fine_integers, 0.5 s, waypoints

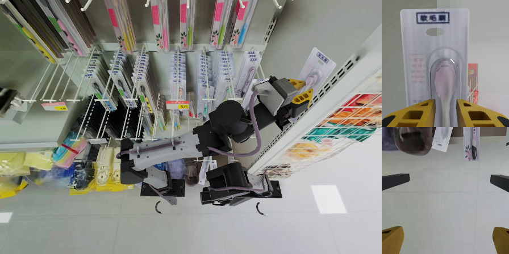R 4 -34 337, 21 9 -97, 1 -100 -9, 80. L 113 -159 1081, 37 -80 46, -91 -41 2, 17. Camera -158 92 1382, 49 1 -87, 1 -100 0
353,-3402,33695,-30359,18,-3274,7961,11327,-15916,108084,10767,-6702,17528,1713

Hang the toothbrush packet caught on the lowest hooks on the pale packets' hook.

787,-5727,27560,-30765,519,-3797,8040,10702,-16311,106671,11588,-6161,18761,192
